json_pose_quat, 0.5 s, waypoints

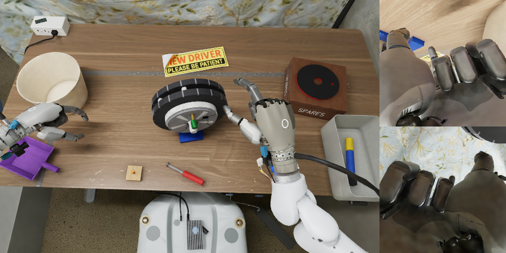R 472 -101 310, 74 57 -35, -59 30 -75, 55, tips -42 -142 236, -40 -211 236, -9 -152 134, 12 -153 130, 32 -156 123. L 470 344 128, 1 -48 -88, 100 -2 2, 44, tips -56 143 228, -57 200 230, -23 155 128, -2 156 126, 18 165 120. Camera 163 4 823, 41 0 -91, 0 -100 0
{"right": {"position": [0.472, -0.101, 0.310], "rotation": [0.564, -0.588, 0.575, -0.078], "gripper": 0.055, "thumb": [-0.042, -0.142, 0.236], "index": [-0.040, -0.211, 0.236], "middle": [-0.009, -0.152, 0.134], "ring": [0.012, -0.153, 0.130], "little": [0.032, -0.156, 0.123]}, "left": {"position": [0.470, 0.344, 0.128], "rotation": [0.181, 0.695, 0.675, -0.170], "gripper": 0.044, "thumb": [-0.056, 0.143, 0.228], "index": [-0.057, 0.200, 0.230], "middle": [-0.023, 0.155, 0.128], "ring": [-0.002, 0.156, 0.126], "little": [0.018, 0.165, 0.120]}}

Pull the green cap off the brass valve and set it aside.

{"right": {"position": [0.412, -0.062, 0.295], "rotation": [0.507, -0.673, 0.442, -0.309], "gripper": 0.045, "thumb": [-0.040, -0.146, 0.235], "index": [-0.038, -0.204, 0.236]}, "left": {"position": [0.398, 0.416, 0.115], "rotation": [0.009, 0.794, 0.607, 0.016], "gripper": 0.037, "thumb": [-0.055, 0.146, 0.228], "index": [-0.056, 0.196, 0.230]}}
